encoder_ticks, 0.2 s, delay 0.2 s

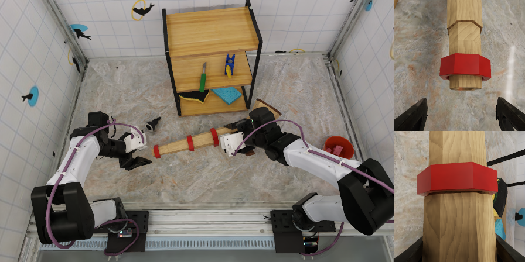R joints 33 74 35 -1 -16 -76, 276 -72 122, 48 63 -62, 69 17 71, 54. L joints 5 69 41 -55 44 79, 207 210 116, 17 -68 -71, -97 -24 0, 64. Camera -179 5 951, 49 3 -87, 0 -100 -4
2427,2889,2448,2040,1863,1189,54,2110,2838,2517,1427,2546,2951,64

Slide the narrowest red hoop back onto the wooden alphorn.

2427,2889,2448,2040,1863,1189,41,2116,2844,2536,1394,2546,2968,35
